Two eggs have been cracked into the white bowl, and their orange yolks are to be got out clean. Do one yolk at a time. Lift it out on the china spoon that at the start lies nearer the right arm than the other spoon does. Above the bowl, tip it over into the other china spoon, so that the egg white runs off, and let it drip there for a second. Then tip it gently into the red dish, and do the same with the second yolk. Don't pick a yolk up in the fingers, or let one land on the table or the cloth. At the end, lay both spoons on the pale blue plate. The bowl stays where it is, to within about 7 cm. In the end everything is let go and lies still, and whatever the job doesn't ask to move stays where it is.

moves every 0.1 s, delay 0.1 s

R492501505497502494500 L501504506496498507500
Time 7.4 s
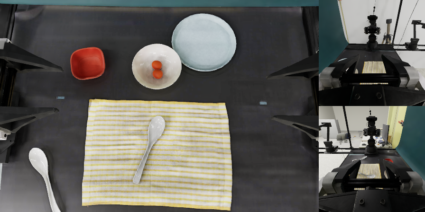C573 R547599285400502501501499600062 L463596287600500501501498400061

R484502510494503489500 L502508511492496513500
R477500511491505485500 L502505514490493516500
R475498511492505484500 L501503514489492516500
R475498510492506485500 L501504512489491516500
R475497510491507486500 L501505511491489516500
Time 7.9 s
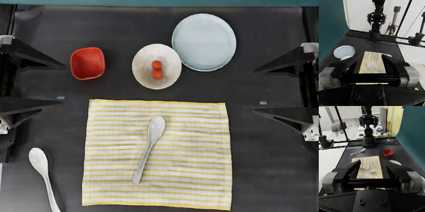C573 R540603289403522505507508599062 L463601291597522506509485402061

R474498508492509486500 L502506508494488516500
R474498505494509486500 L503506503496489516500
R473498501497509486500 L504507499497489515500
R472499497498509487500 L503508497496488514500
R472500494498511488500 L503509493496486512500
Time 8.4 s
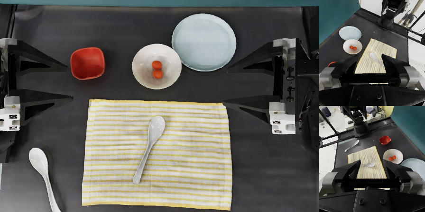C573 R530606292413547514526519595062 L463607294586547519533475409061

R472501492497512489500 L503511490496484511500
R473504488498513490500 L503513485498483511500
R473505487499513491500 L502513483499483510500
R473506484499514492500 L500514480499482509500
R474507483500515493500 L498516479499482508500
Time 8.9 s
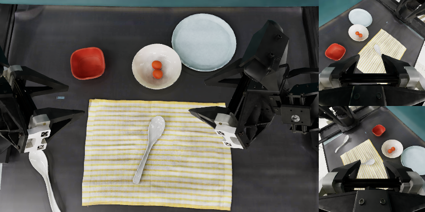C573 R519613289429564528549517585062 L464616288568565534560477424061

R476508481500516494500 L497516476501481506500
R476508480500516495500 L496516475502480506500
R477510478501517496500 L494517472502480505500
R477510478502517497500 L492518472502480505500
R479511477502517497500 L490519470502480504500
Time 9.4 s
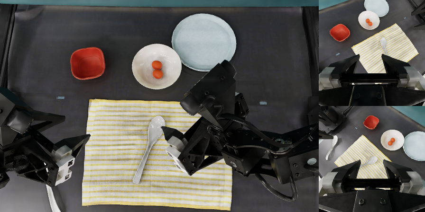C573 R509622281447572544572511569062 L462626277547572552583485447061

R480510477502517498500 L489520469502479504500
R482511477502518499500 L487520468502479503500
R482512476501518499500 L486520468502479503500
R488503483501511500500 L491511479502487502500
R489503483501511501500 L491510479502487502500
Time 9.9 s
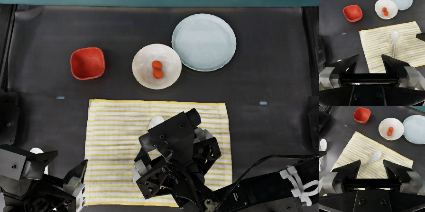C573 R501633273467574558588503547062 L457638264523573565596491475061

R488505482501515501500 L489513475502483502500
R491501484501511501500 L491510480501487501500
R492503482501511501500 L489510477501487501477
R489506479501514502500 L488513474502484501477
R492501484501511502500 L490509479502488501487
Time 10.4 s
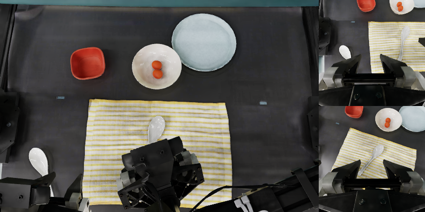C573 R497642267481574565596499529062 L453645255506572569600495497046

R493503483501512502500 L488510477502487501500
R492505480500514503500 L487513473502483501500
R494502484500511502500 L489509478501487501500
R496502484500511502500 L489508478501488501500
R496501484500512503500 L490507478501487501500
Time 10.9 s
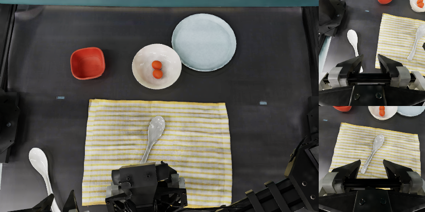C573 R495651261495573568599497510062 L448653246488569571598498518039

R496502484501512503500 L490508478502487501500
R497495487500507503500 L492502485501492501500
R499492488500506504500 L493500487500494501500
R500491489500506504500 L494499487500494500500
R500492490500506504500 L494499487500494500500
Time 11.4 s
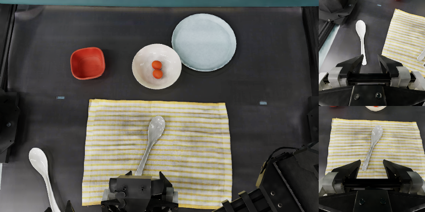C573 R494658257506572569600496496062 L445659240476567570594499533039

R500491490499505504500 L494498489501495500500
R500489491499504504500 L495497490500495500500
R499488492499504504500 L495497490500495500500
R499488492500504504500 L496496491500496500500
R499487492500504504500 L496496491500496500500
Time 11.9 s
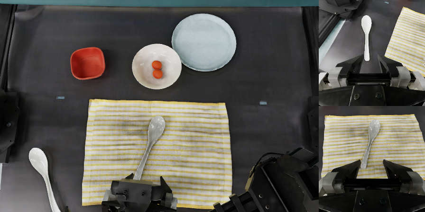C573 R494662255510572569599496489062 L444662236470566568591500541039

R500486493500502504500 L496495493
R499483494500501504500 L497493495
R499481494499500504500 L498492496
R499481495500500503500 L499492497
R498480495499500504500 L498491497
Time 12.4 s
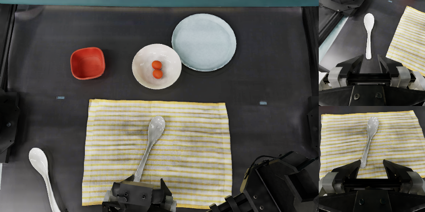C573 R495664255512572568599497486062 L443663234467566568590500543039

R499480495500500504500 L499491497
R499482496500499503500 L499492497
R498485497 L500494498
R499490499 L500494498
R499494500 L501496499
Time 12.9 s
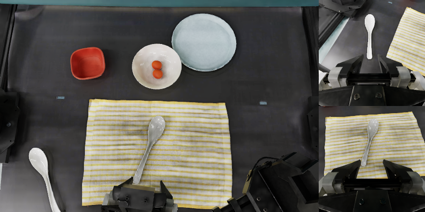C573 R494660253510572569599499487062 L443661234467566568590500543039

R499496501 L501498500
hold
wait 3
R500506513505500499500 L493504511506500503500
R500511523510500499500 L488508521511501505500
R501514526512500498500 L485511526514501506500
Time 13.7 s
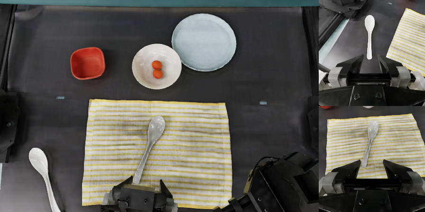C573 R494660255509570571599500487062 L442661235467565569590500543039

R501515525510501498500 L485514523513501506500
R500514522508502499500 L487515519511501506500
R501514518507502499500 L489515517510501505500
R502514515506501499500 L490514514509501505500
R503514511504501498500 L492511511506500504500
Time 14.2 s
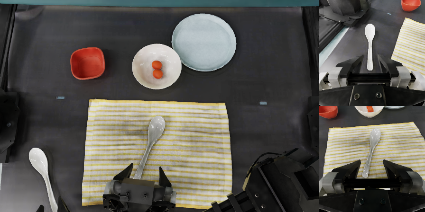C573 R494663262509561579599501487062 L438664242465553577591499542039

R502514508503501498500 L493510509505500503500
R502514508503501498500 L494511508505500503500
R502517509503501498500 L494513508505500503500
R502519508503501498500 L494514508505501503500
R503520510503502497500 L494513508504501503500
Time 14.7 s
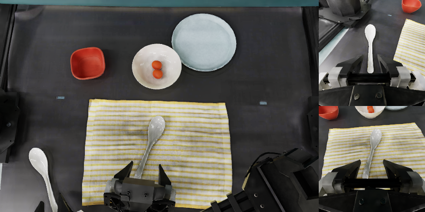C573 R494665263508559580599502488062 L437667243464550579591499542039

R504518509503501497500 L494511507504500503500
R503514507502501498500 L495508506503500502500
R503512507502501498500 L495507506503500502500
R503510505502501498500 L495506506503500502500
R504511505502502498500 L495506506503500503500
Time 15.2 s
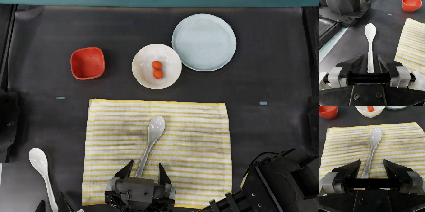C573 R494667264509558581599502488062 L437668244464549579591499542039

R504511505502502498500 L495506506503500503500
R503509505 L497504504
R502506504 L498502502
R501503502
R501502501
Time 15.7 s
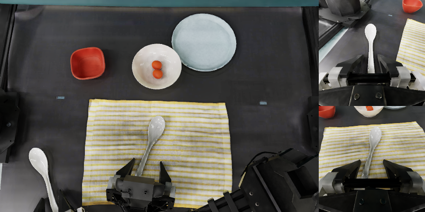C573 R494669265511557582599500487062 L436670245463547581591499542039

hold
hold
hold
hold
R500500499499499500460 L500500500500500500461
R500500500500500500460 L500500500500500500461
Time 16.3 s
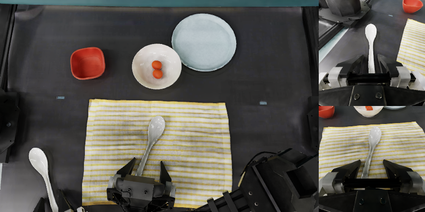C573 R495670265511556582599500486055 L436670245463546581591500542032

R500499499500500500460 L500500500500500500476
R499497499499500500470 L500500500500500500491
R499498499499500500483 L500500500500500500491
R499498499499500500490 L500500500500500500491
R499498499500500500490
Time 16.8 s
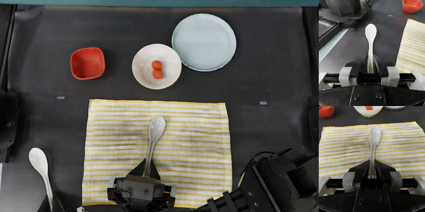C573 R495670265511556582599500486010 L435670245463546581591500542011

R499499499500500500490
hold
R500502500
R501502501
R501502501
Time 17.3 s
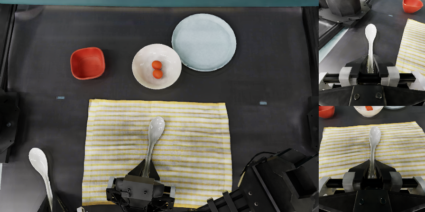C573 R494669265511557582599500486010 L435670245463546581591500542011

hold
hold
hold
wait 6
R502483504498495497490 L502486507498506501491
R504467509496491495490 L503473514495512503491
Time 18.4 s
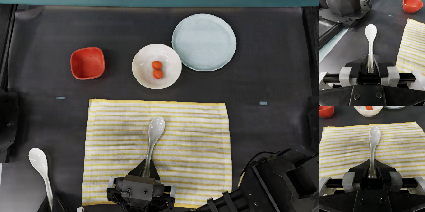C573 R495670266512556582599499487010 L435670246463546581591500541011

R506458510493488494490 L505464518492516503491
R507458511492487494490 L505463519492517503491
R511471511493487493491 L504473519492518503491
R513479510493487493490 L503481518492519503491
R515483511493486493490 L503487517491519503491
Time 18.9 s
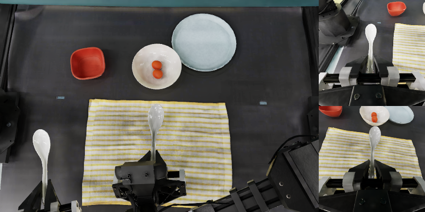C573 R499659270504561579599486506010 L436658254479551583598510519011

R515484511492486493490 L504489518491520504491
R514483512492486493490 L505489519490520504491
R514484513492486493491 L504489520490520504491
R515485514492486492491 L505488521490520504491
R514484514492486492491 L505489522490521504491
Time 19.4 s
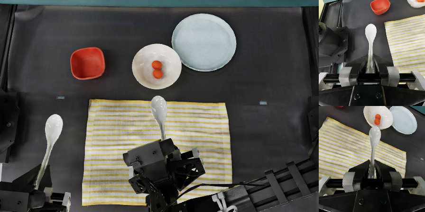C573 R506654275496569572592474529010 L437653262498561579597520487011

R514485515493487492491 L506489523490521504491
R514485516493487492491 L507489525490520504491
R514485517492486492491 L508489528490519504491
R513485517492486492490 L508489529490519505491
R513485518492486492491 L509490529490519504491
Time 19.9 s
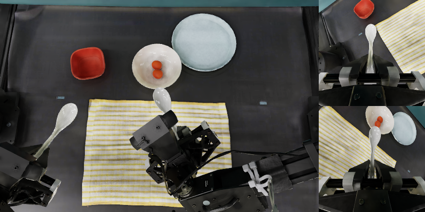C573 R512649282492577563578465552010 L438648273516573566585524454011

R513486518492486492491 L509490530490519504491
R512486518492485492491 L510491532491519504491
R511487519492485492490 L511490533491519503491
R510486520492485492490 L512491535492519503491
R509486520492486492491 L512491535491519503491
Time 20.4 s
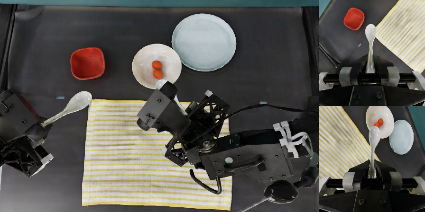C573 R518644291491585553557461572010 L440643286527583548564522426011

R508487521492486491491 L512493536491518502491
R507487520492485491491 L512493536491517502491
R506487520492485491491 L513494536492517501491
R505487520492485492491 L513493537492516500491
R503487521491486492491 L514494537493516498491
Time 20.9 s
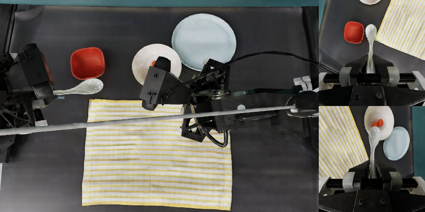C573 R522639300494591541530462588010 L443641302532590529534517408011

R501485521491486492491 L516492538493515495491
R497484521491486493491 L517493539494515493491
R496483520492485493491 L516495540495515491491
R495484520492485493491 L515498540497515489491
R494487520492485492491 L515498542498515488491
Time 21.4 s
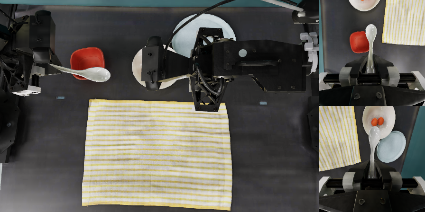C573 R524633310500595530502470595010 L444642317540591510504509401011

R493490519491485491491 L515500542499515486491
R492491519491486492491 L514501543499514486491
R492494511494491495491 L511499531499507489491
R492495510495492496491 L510499528499506490491
R490496509494491496491 L510500527500508490491
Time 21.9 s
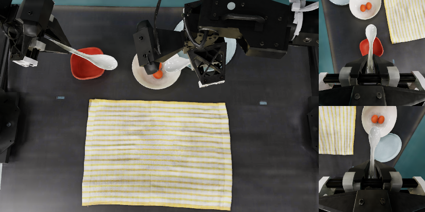C573 R524629318508597521479481596010 L447645330553585497480509402011

R490495510494491496491 L508501529500507491491
R493496508496495497491 L506499524500503493491
R493497506497495498491 L507498520500503494491
R492498504497495498491 L507498519501503494491
R492498504496495499491 L506499520500503495491
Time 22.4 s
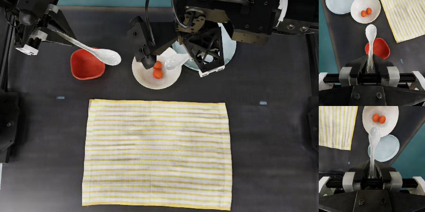C573 R523628322513597518467487594010 L449646336560579489468511406011

R493498504496496499491 L505499519500502495491
R493498504497496499491 L505499518501502495491
R493498503497496499491 L505498518501502495491
R493498503497496499491 L505499517501502495491
R493498502497497500491 L504498516501500496491
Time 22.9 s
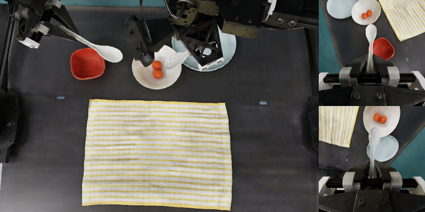C573 R522627324517597516461492592010 L450647340563576484462512408011

R494498501498498501491 L503497513
R494498500 L503497511
R494499499 L502497510
R495499499 L502497510
R495500499 L502496510
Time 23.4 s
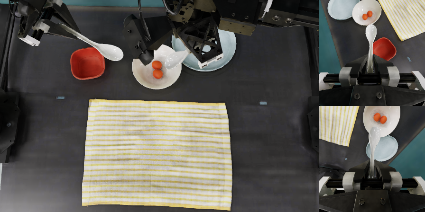C573 R521627325517597515459493591010 L451647342564575483461513409011

R496500499 L501498508
R497500500 L501499505
R498499500 L501499503
hold
hold
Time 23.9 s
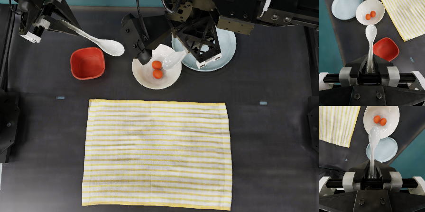C573 R520627325516598514458494591010 L451647344565574485463514408011

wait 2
R501513502
R502523504501500499491
R504529504502500498491
R504523502
R504520501
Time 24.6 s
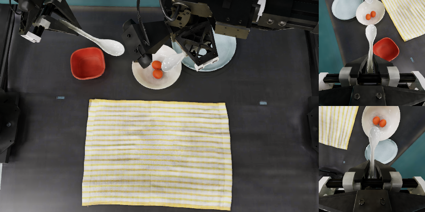C573 R520633326515598515458492590010 L451647344565574485463514408011

R505518500
R506518499
R505515500
R505512500
R504512500
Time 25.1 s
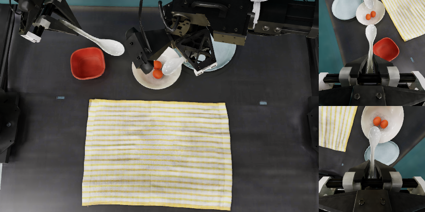C573 R520638326515598516457492590010 L451647344565574485463514408011

R504511500
R504511500
R503511499500501500491
R503511499500501502491
R503508499
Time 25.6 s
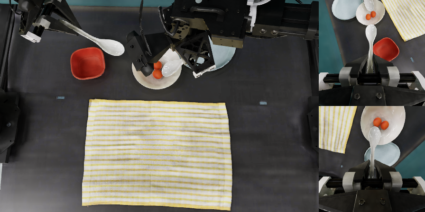C573 R520641326515598516457492590010 L451647344565574485463514408011

R504504499
R504500499
R503499498
R504499498
R504499499
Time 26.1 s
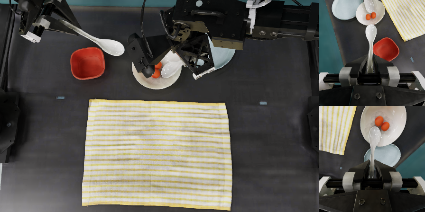C573 R520643326514598516457491590010 L451647344565574485463514408011

R503498499
R502498500
hold
hold
hold
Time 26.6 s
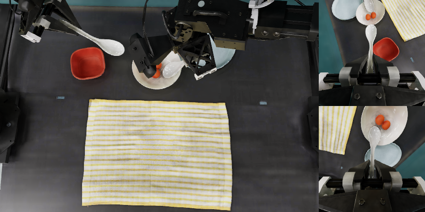C573 R521643326514598516458491590010 L451647344565574485463514408011

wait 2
R498504501500499502491
R497510502501498503491
R496511502501497505491
R498510501501497506491
R498507501501497508491
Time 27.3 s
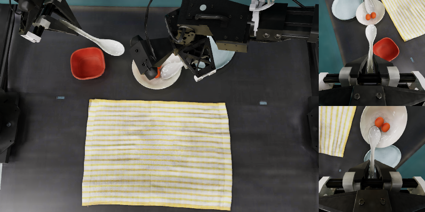C573 R520646326510598517457489590010 L451647344565574485463514408011

R499506500501497509491
R496504500501496508491
R495504500502496505491
R494503500502496503491
R493503499502496502491
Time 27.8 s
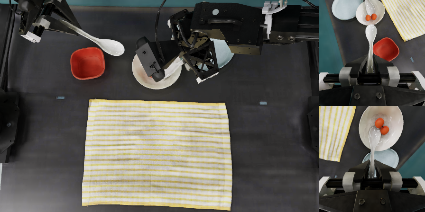C573 R520648326499598519456483588010 L451647344565574485463514408011

R492502498502496502491
R492502497502496502491
R492502496502495501491
R491503495502495501491
R490503494502495501491
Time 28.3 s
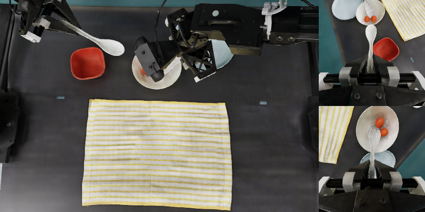C573 R517648327495598521454479586010 L451647344565574485463514408011

R489503494502495501491
R489502495502495501491
R489502495502495501491
R488501496502494501491
R487500495502494501491
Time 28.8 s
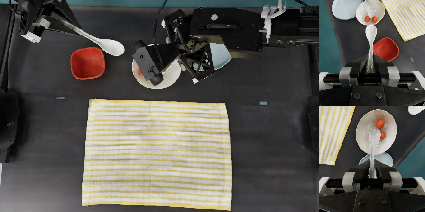C573 R515647327492597524452476584010 L451647344565574485463514408011

R486500495502496502491
R487500495501497502491
R488499496501497502491
R488498496500497502491
R490498495500498505491
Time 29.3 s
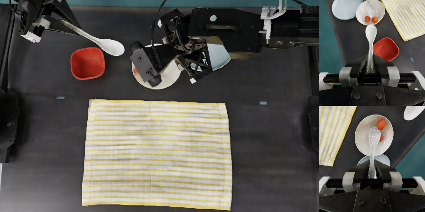C573 R513646327490596525450473582010 L451647344565574485463514408011

R492498495500498507491
R500499496499498513491
R507499497499499517491
R515490501497499513491
R519482506496500506491
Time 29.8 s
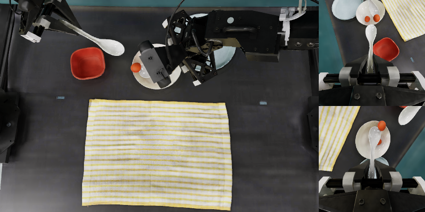C573 R513645325474594524453467582010 L451647344565574485463514408011

R522481507495501502491 L514502496
R523484506494501500491 L528503491
R517490503496501500491 L528504489
R518494503495501499491 L530506488
R521496504495500499491 L533506489
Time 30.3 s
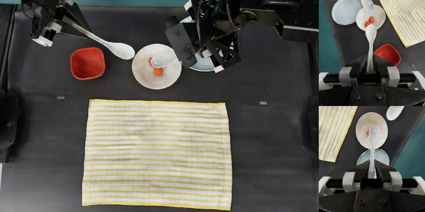C573 R523637328471594518456470585010 L459647341566574485463515408011

R517498504495500499491 L528506491
R518499505495501500491 L529505489
R519502503495501499491 L528506491
R520502504495501499491 L528506491
R513503503496500499491 L519504492
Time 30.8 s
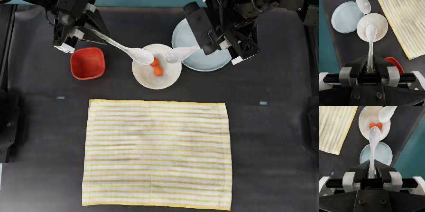C573 R531634330471595512457476587010 L471648338566574486463515408011

R505504501 L515504495
R500505498 L514505496
R498505498 L514504496
R498505498 L512504495
R498504499 L510503496500499500491
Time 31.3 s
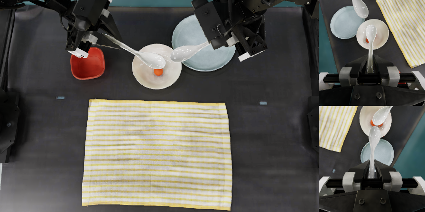C573 R534634331471595511458478588010 L478649335566574486463515408011

R498504499 L509503497
R499504499 L509504496
R499502499 L509504497
L508503497
L505503498
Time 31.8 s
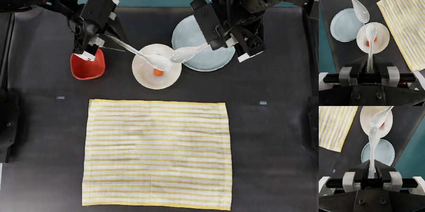C573 R534635331472595510457478588010 L482649334566574486464515408011

L502503499
L501503500
L500502500
L500503499
L500503499
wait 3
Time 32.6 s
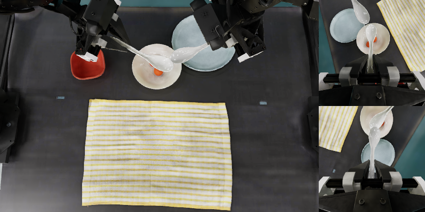C573 R534635331472596510457479588010 L483650334566574486464515408011

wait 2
R494495502502498494491 L486499505
R489491503503495488491 L472497511
R489491502503496489491 L471498511
R487489501504496489491 L467495514
R484487504505495487491 L463496513
R487489503504496489491 L468497510
